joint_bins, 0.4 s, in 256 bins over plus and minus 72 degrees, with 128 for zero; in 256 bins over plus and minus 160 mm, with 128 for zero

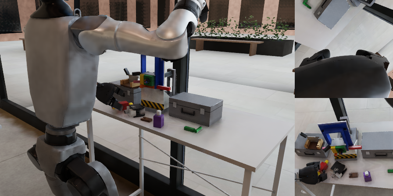R joints -36 -82 -4 -6 -22 -16 16, 344 -220 396, 60 9 -80, 54 69 48, 52, tips -27 55 130, -29 117 127, -56 47 56. L joints -42 40 -84 44 90 15 64, 316 133 19, 72 -9 -68, -26 -96 -15, 29, tips 11 59 125, 9 94 130, 44 34 51. Camera -389 -638 381, 72 62 -30, 65 -76 0

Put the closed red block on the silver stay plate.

128 128 128 128 128 128 128 155 128 128 128 128 128 128 128 128 128 128 157 130 49 130 133 66 0 128 128 128 128 128 128 128 128 128
